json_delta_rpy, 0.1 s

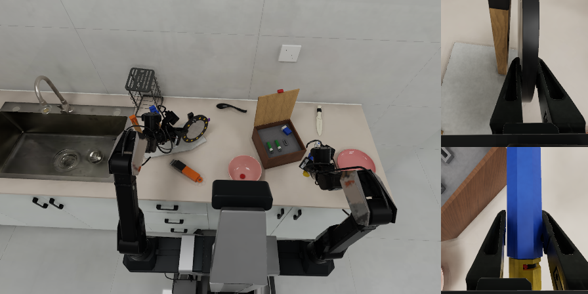R 326 -329 127, 64 -10 -76, -44 -86 -25, 29. L 473 206 145, 57 -67 -48, -74 -67 7, 11. Camera -172 47 1051, 53 0 -85, 2 -100 2

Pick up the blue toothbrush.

{"right": {"position": {"x": -5.0, "y": 5.4, "z": 13.0}, "rotation": {"roll": 3.0, "pitch": -0.2, "yaw": 1.3}, "grip": 0.00}, "left": {"position": {"x": 0.3, "y": 0.1, "z": 0.7}, "grip": 0.27}}
